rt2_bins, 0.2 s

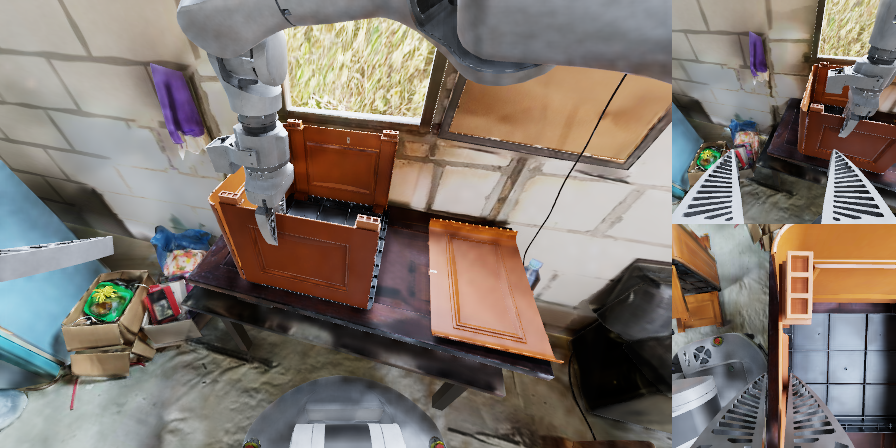R 457 150 224, 0 4 -100, 97 -26 -1, 26. L 250 340 420, 79 4 -62, 3 -100 -2, 119. Base. Camera 56 24 641, 72 0 -70, 0 -100 0

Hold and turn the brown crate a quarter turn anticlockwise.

0 129 129 127 128 127 129 199 128 128 128 128 128 128 2 128 128 128
